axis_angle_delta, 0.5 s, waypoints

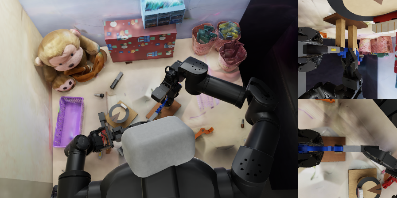R 405 -82 124, -19 18 -97, 71 71 0, 12. L 314 14 119, 26 -97 0, -1 -1 100, 22. Camera 6 15 1266, 35 -2 -93, -10 -99 -2

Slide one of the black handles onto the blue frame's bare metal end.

right position: -0.1 0.0 0.0; rotation: 0.60 0.73 0.33 0.1; gripper: 0.0
left position: -0.2 0.2 0.0; rotation: -0.97 -0.06 0.24 0.1; gripper: 0.0
